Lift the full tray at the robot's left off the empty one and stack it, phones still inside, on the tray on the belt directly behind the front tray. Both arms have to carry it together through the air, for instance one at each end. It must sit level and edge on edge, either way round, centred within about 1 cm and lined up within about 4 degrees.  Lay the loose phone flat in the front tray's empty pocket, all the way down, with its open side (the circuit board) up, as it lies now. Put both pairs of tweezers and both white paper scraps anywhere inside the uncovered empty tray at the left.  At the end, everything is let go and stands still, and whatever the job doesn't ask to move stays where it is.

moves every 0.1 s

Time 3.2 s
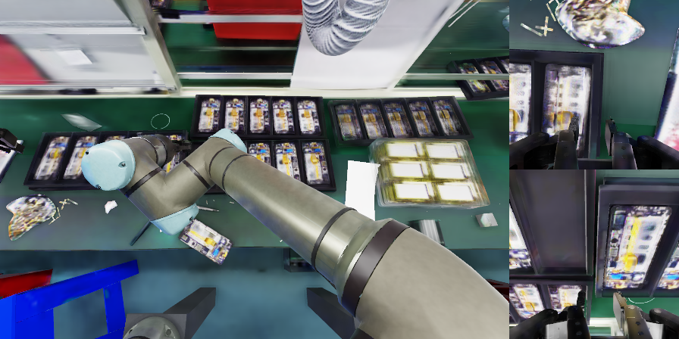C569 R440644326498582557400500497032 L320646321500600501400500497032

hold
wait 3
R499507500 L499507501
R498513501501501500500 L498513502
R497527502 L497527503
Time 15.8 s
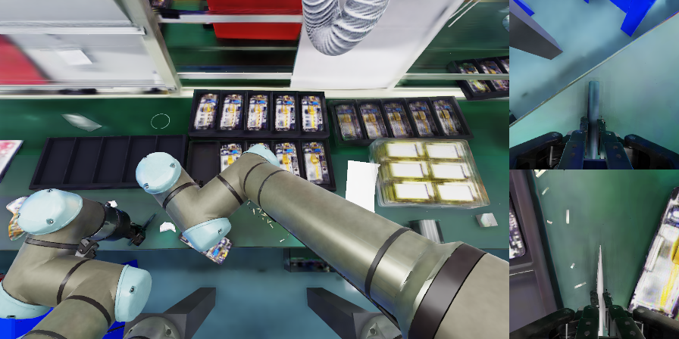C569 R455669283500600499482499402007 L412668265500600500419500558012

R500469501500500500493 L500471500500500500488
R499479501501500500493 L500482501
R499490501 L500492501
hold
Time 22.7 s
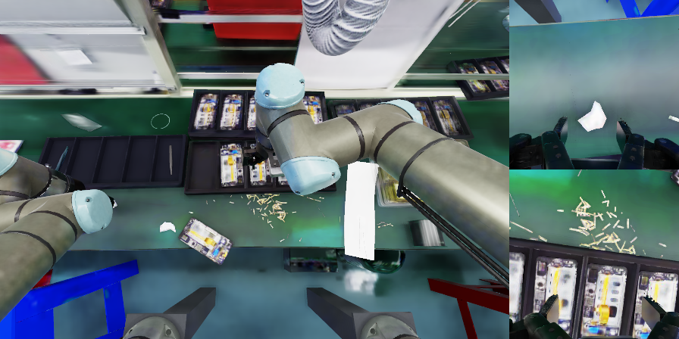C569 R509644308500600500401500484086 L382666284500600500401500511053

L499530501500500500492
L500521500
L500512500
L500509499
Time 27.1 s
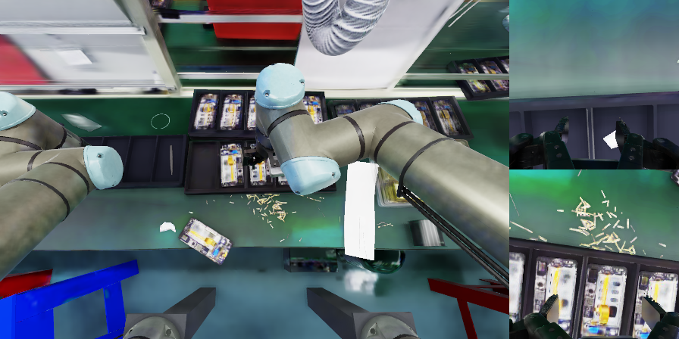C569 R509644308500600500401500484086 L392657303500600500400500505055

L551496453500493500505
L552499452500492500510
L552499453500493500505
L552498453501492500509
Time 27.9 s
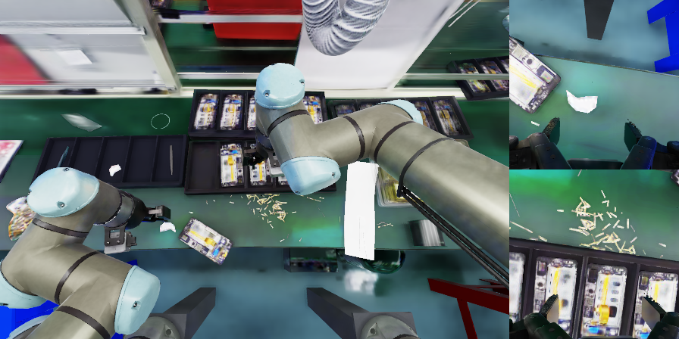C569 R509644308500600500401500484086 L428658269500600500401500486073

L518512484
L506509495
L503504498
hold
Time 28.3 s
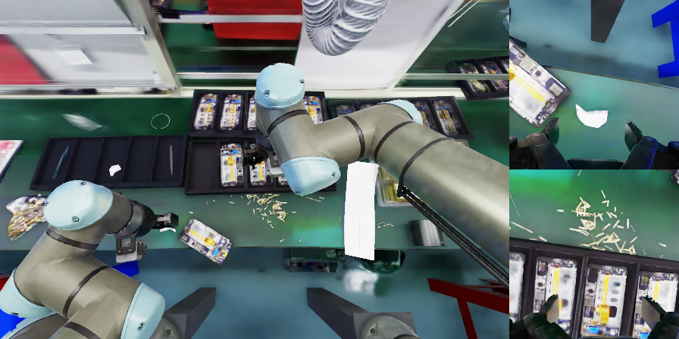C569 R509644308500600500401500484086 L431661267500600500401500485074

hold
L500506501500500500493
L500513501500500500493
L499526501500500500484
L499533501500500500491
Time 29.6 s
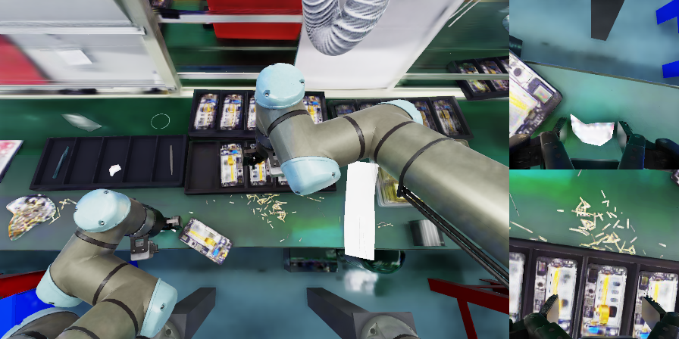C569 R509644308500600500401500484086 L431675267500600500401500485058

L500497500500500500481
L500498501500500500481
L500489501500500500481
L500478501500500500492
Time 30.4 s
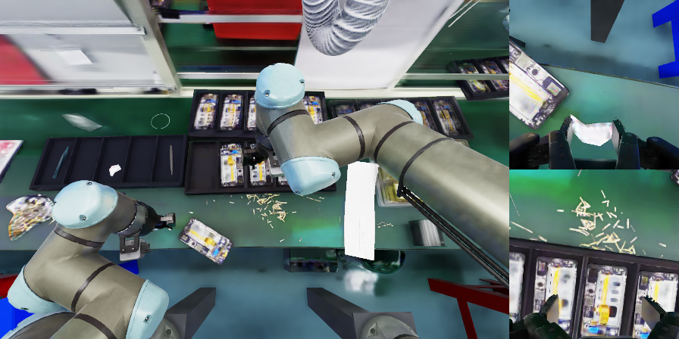C569 R509644308500600500401500484086 L431664267500600500401500485046

hold
hold
L496499507500496500490
L493499513500491500490
L483499529500481500490
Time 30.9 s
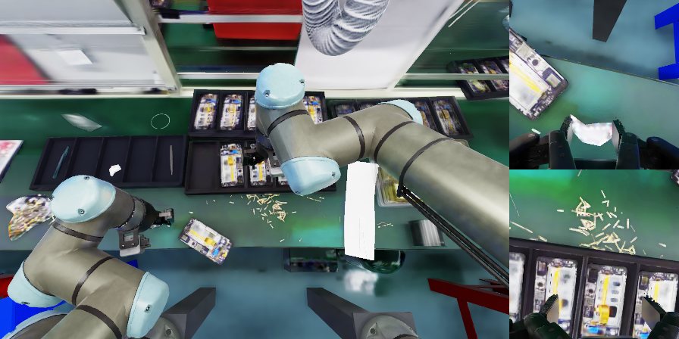C569 R509644308500600500401500484086 L429663270500600500403500478046

L477499540500473500490
L469499553500466500490
L467498557500463500490
L465498560500461500490
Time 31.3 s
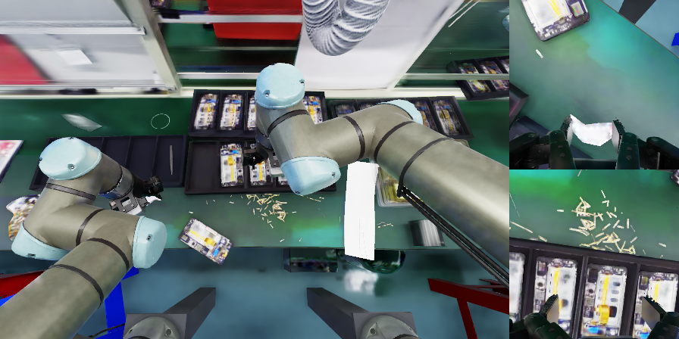C569 R509644308500600500401500484086 L418663289500600500420500440046

L465498559500460500490
L466501557500462500490
L467503555500463500490
L475514542500472500490
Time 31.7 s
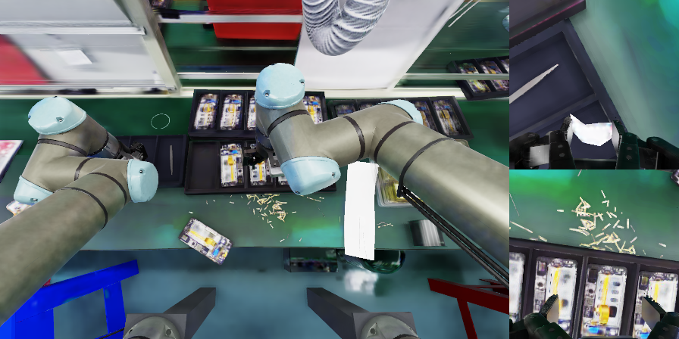C569 R509644308500600500401500484086 L406663310500600500457500410046

L482522531500479500490
L492524514499491500490
L496519506500496500490
L499510499
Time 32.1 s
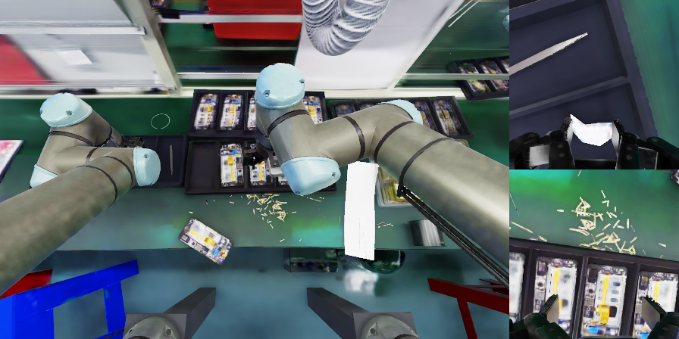C569 R509644308500600500401500484086 L403670316500600500469500405046

L499505499
hold
hold
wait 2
L500500500499500500514
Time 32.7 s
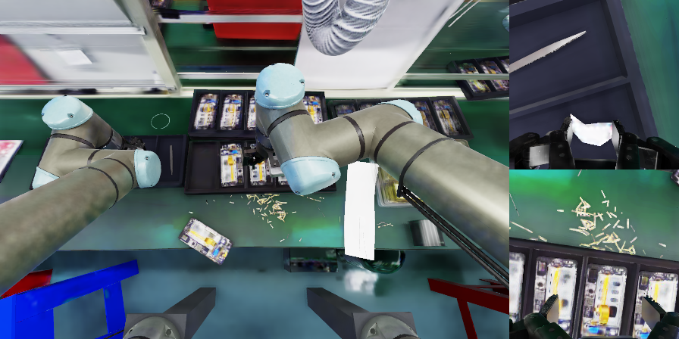C569 R509644308500600500401500484086 L403671315500600500469500405046

L501500500500500500510
L501491500500500500510
L501483500500500500507
L509466491500501500500
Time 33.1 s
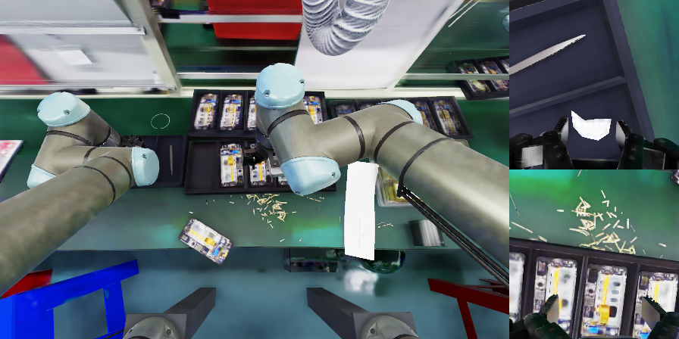C569 R509644308500600500401500484086 L403667315500600500469500405056

L518456482500502500500
L535464465500504500508
L545479454500505500508
L552494446500506500514
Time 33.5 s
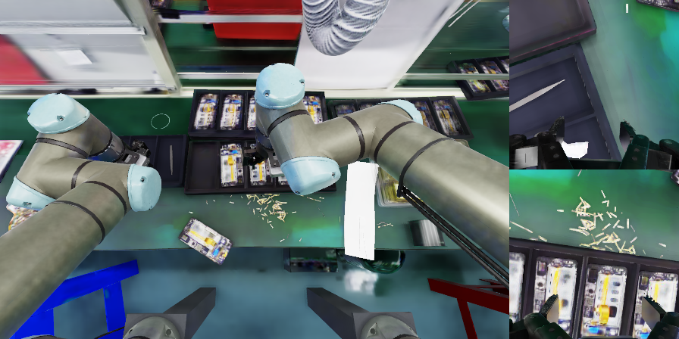C569 R509644308500600500401500484086 L416657302500600500464500407064

L552496447501506500507
L552499447500506500511
L552499446500505500506
L552499446500505500511
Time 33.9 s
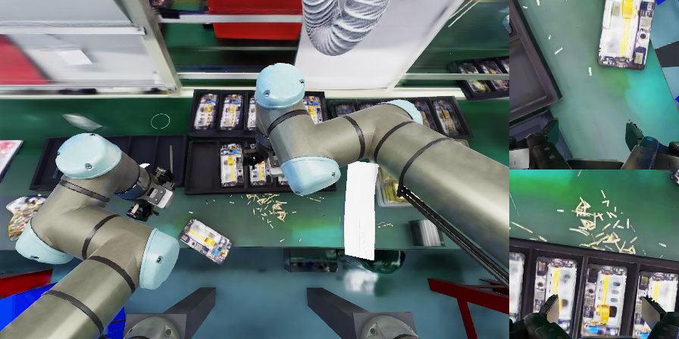C569 R509644308500600500401500484086 L435656282500600500458500409075

L553499446500506500506
L549503449500506500510
L546506452500505500505
L532511466500503500506
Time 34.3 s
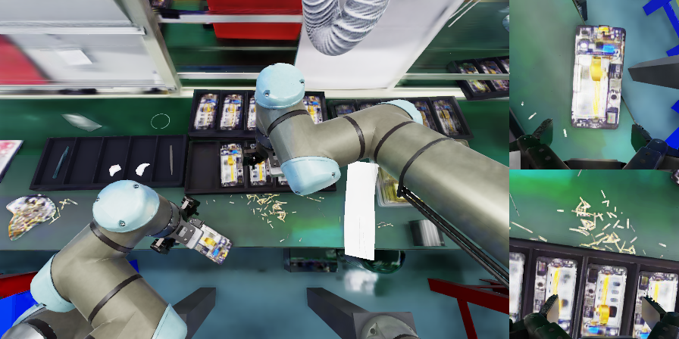C569 R509644308500600500401500484086 L452658264500600500451500413085

L520512479
L507509493
L503504496
hold
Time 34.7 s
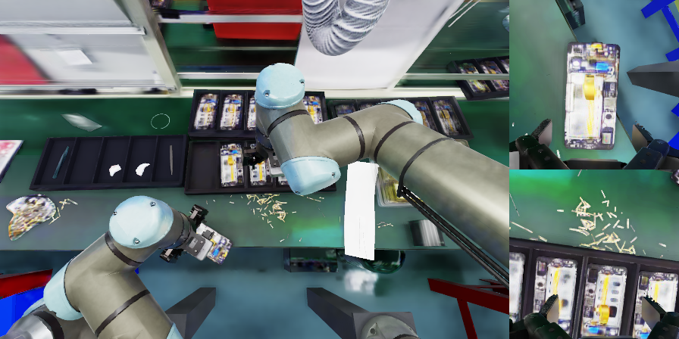C569 R509644308500600500401500484086 L456661261500600500451500413087

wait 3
L500507500
L501514501500501500500
L501527502
L501535502
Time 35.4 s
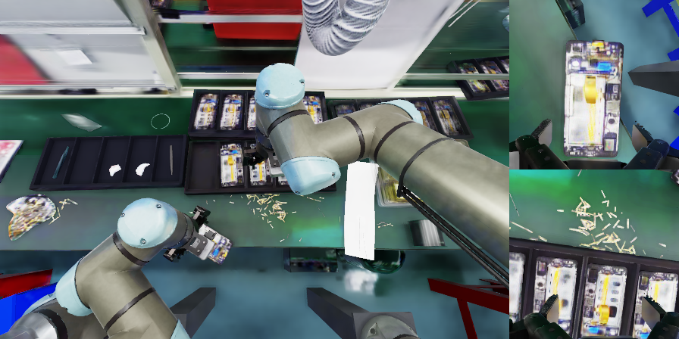C569 R509644308500600500401500484086 L456667261500600500450500413087

L500531501
L500522500
L500511500
L499509499
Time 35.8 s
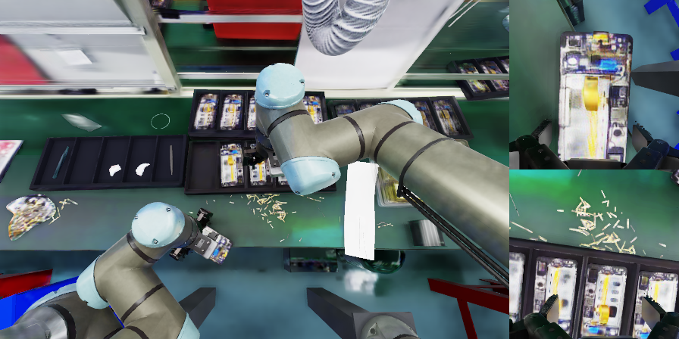C569 R509644308500600500401500484086 L456674261500600500450500413087

L500504500
L500502500
L500500500500501500475
L500500500500501500475
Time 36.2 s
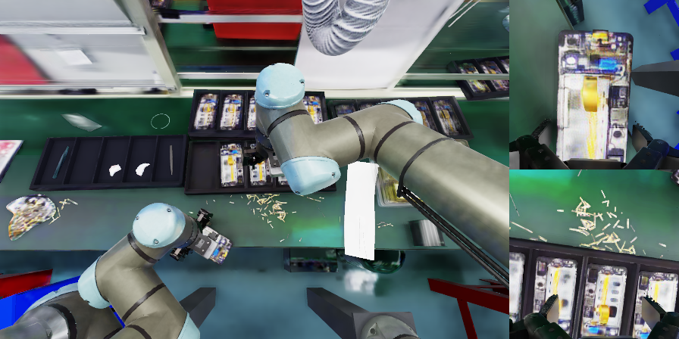C569 R509644308500600500401500484086 L456675261500600500450500414081

L501500500500500500475
L500497499500500500487
L500488500500500500487
L500476500500500500487
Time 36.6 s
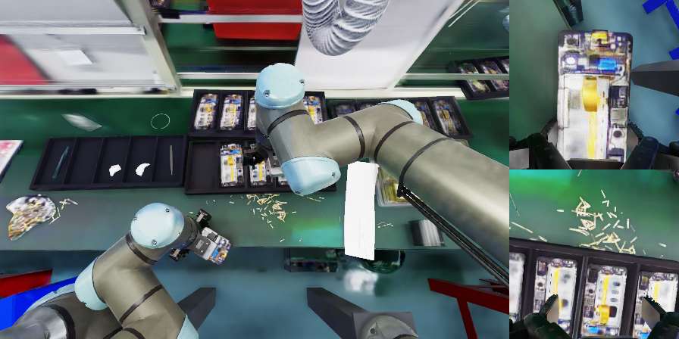C569 R509644308500600500401500484086 L456673261500600499450499414075

L501470501
L501471501
L500482501
L501492501
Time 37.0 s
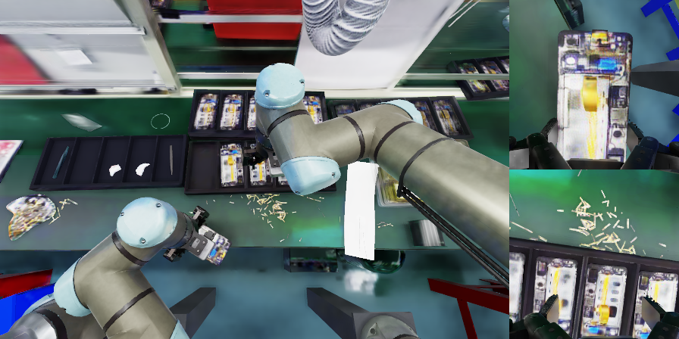C569 R509644308500600500401500484086 L456664261500600500450500413075

hold
hold
L500499508501504501490
L500499515501507501490
L499497535502516502490
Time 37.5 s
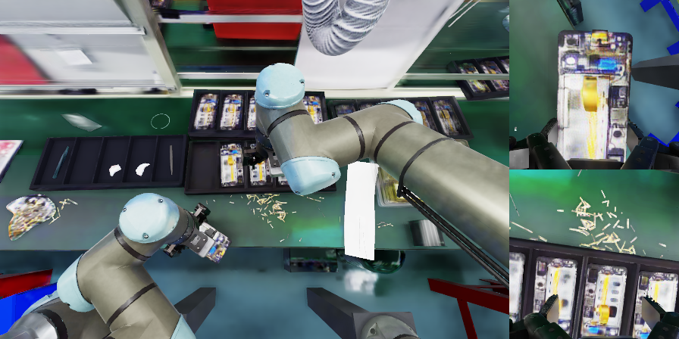C569 R509644308500600500401500484086 L456664264499600501444500417075

L499496548502521502490
L499495563503528503490
L499495566503530503490
L499494570504532503490
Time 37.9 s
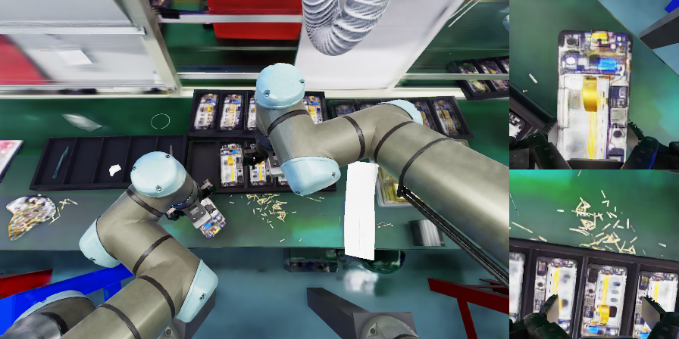C569 R509644308500600500401500484086 L456662286496600505420500441075

L499494570504532503490
L499494570505532502490
L499495570504532502490
L499500565504529501490
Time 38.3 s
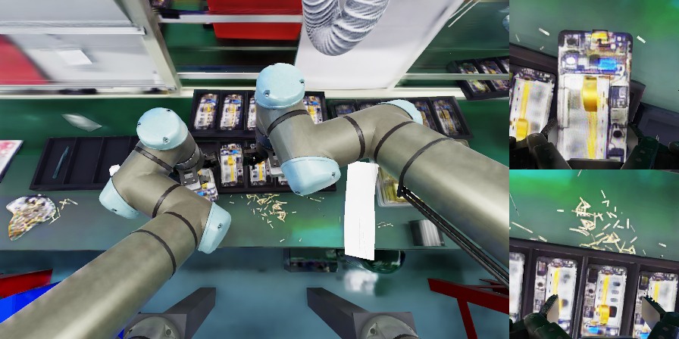C569 R509644308500600500401500484086 L456660312497599512403500477075

L499505560504527501490
L499516537503517500490
L499523520502509500490
L500522504
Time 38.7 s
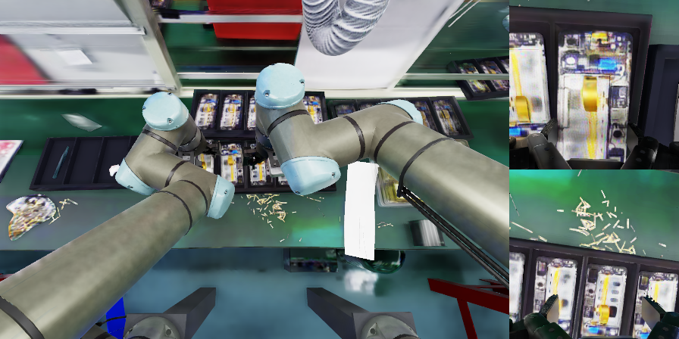C569 R509644308500600500401500484086 L455665325500599516400500497075

L499514502
L500506500
L499503499
hold
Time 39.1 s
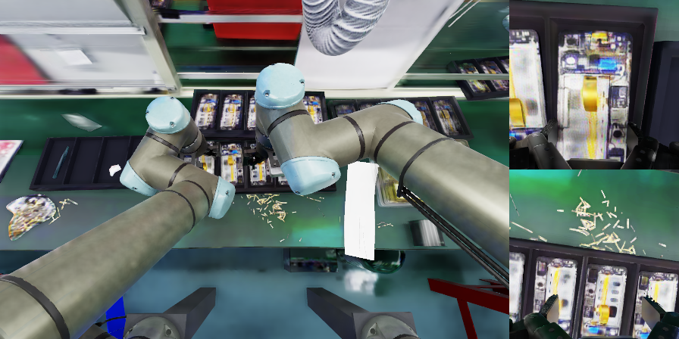C569 R509644308500600500401500484086 L455668325500599516400500498075

hold
hold
hold
L500500500500500500514
L500500500500500500512
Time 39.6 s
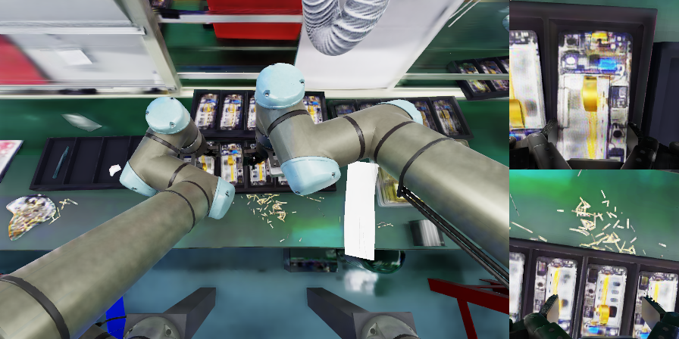C569 R509644308500600500401500484086 L455668325500599516400500498078

L500500500500500500512
L500500500500500500506
L500492500
L500483500
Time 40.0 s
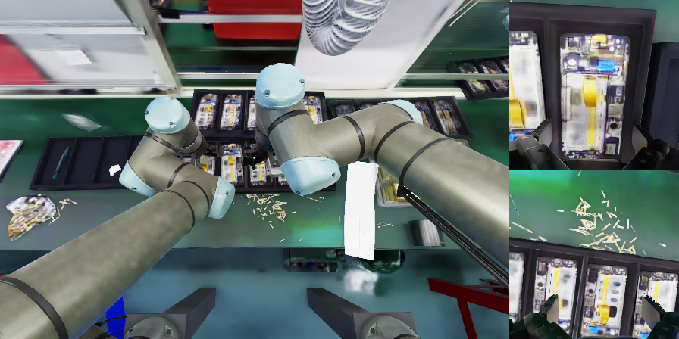C569 R509644308500600500401500484086 L455667325500599516400500498087

L501464491497500500500
L501451481495500500500
L501447466491500500500
L501453458489500500500
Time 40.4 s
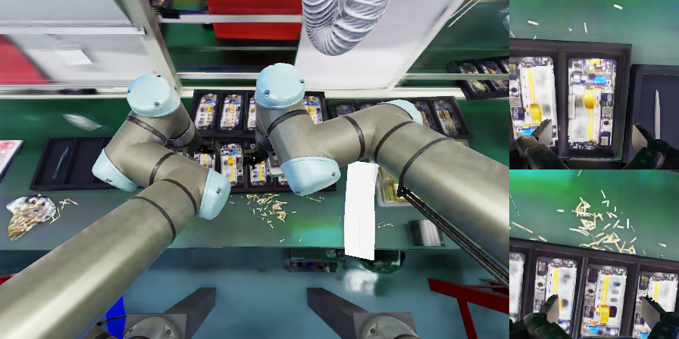C569 R509644308500600500401500484086 L455651316499600508400500498087

L501467463490500500500
L501477474494500499500
L501491489
L501495496
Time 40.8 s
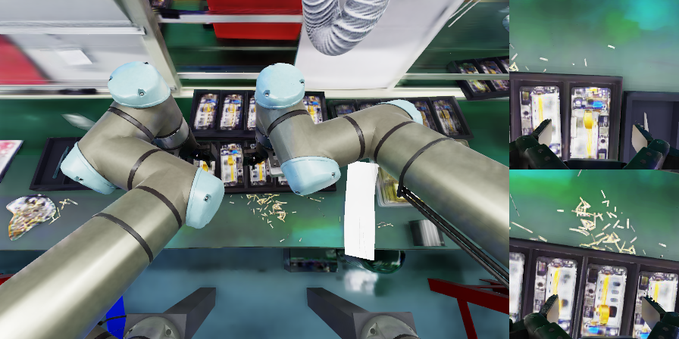C569 R509644308500600500401500484086 L455643308500600500400500498087

hold
hold
hold
hold
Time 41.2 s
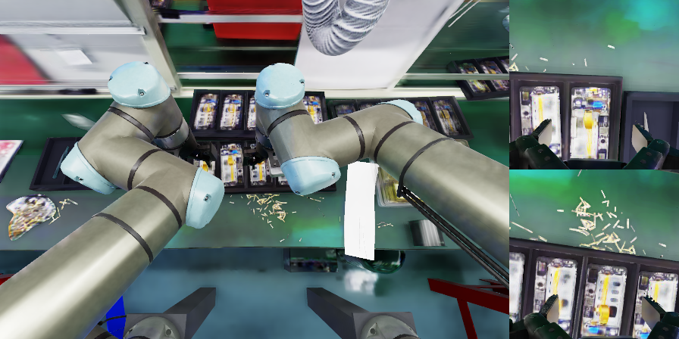C569 R509644308500600500401500484086 L455643308500600500400500498087

hold
hold
hold
hold
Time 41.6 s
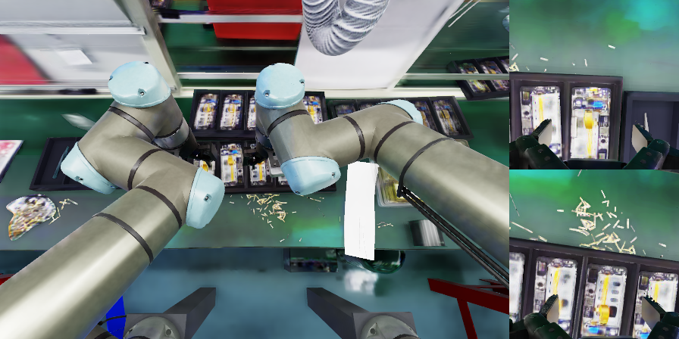C569 R509644308500600500401500484086 L455643308500600500400500498087

hold
hold
hold
hold
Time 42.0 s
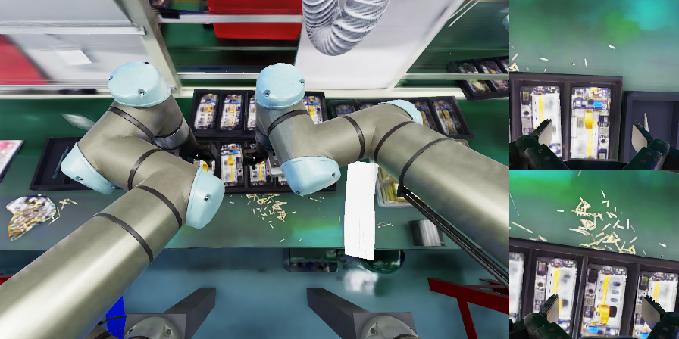C569 R509644308500600500401500484086 L455643308500600500400500498087

done
